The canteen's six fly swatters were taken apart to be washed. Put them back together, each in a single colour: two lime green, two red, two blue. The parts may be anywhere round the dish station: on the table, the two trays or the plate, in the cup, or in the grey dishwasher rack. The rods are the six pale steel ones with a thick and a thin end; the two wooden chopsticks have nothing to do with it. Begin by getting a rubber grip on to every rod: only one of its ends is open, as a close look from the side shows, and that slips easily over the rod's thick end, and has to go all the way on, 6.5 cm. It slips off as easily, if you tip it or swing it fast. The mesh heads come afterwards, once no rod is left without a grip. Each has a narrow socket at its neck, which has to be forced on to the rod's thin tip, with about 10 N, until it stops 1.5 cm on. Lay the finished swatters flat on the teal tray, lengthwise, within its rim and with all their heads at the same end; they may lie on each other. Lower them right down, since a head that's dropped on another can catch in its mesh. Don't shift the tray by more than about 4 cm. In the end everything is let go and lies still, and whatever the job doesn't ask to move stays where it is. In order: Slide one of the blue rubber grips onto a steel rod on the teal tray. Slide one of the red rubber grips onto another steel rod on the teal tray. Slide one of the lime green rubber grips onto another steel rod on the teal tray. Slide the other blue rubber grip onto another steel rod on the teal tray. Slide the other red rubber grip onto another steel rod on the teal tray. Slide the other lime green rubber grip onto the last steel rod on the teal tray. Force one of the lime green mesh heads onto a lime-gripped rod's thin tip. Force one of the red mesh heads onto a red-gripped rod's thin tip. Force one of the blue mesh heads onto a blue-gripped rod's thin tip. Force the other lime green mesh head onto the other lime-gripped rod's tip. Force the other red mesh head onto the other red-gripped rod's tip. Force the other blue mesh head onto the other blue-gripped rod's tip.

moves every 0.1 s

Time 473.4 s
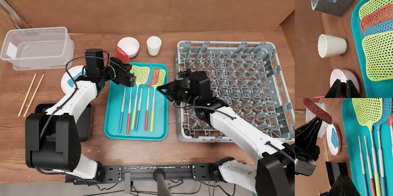C571 R513660317422546541542589480000 L484664347563553557478582448008

R507457499501495523500 L540470493511507485493
R507461500501496519500 L536473491508507487493
R505467499499496518500 L534477488506507488493
R502469501500496518500 L530477489507507488493
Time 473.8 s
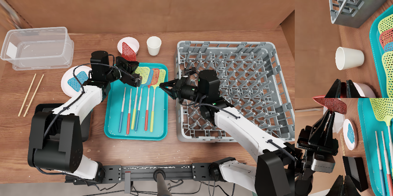C571 R515653319413531539525595480000 L493659347570538560485590460008

R504474503499497517500 L530480488507507488493
R503482501497497513500 L525485487503506490493
R502483501497497511500 L522490486501506492493
R500482503499497511500 L519491486502506492493
